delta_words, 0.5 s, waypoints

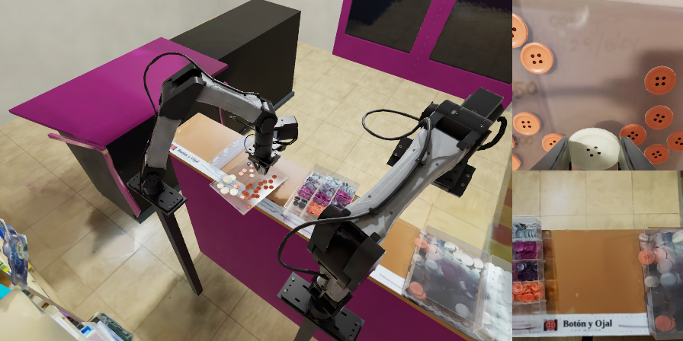R 368 504 420, 29 87 39, 80 0 -60, 98. L 23 787 673, -2 100 0, 77 2 -63, 26. Camera 827, 0 76 65, 100 0 0

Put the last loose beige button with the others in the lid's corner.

R right 0 L left 66 up 10 near 51 cw 4 tipright 2 close 4
